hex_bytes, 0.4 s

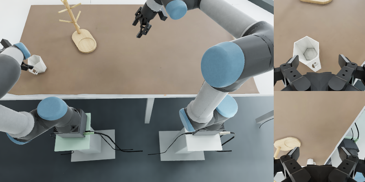R -7 751 707, -50 85 -16, 24 -4 -97, 85. L -630 886 596, 35 87 35, 70 1 -72, 85. Camera 1035, 0 91 42, 100 0 0

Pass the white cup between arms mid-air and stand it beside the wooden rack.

8008008008008008000008048027FC80080080000F
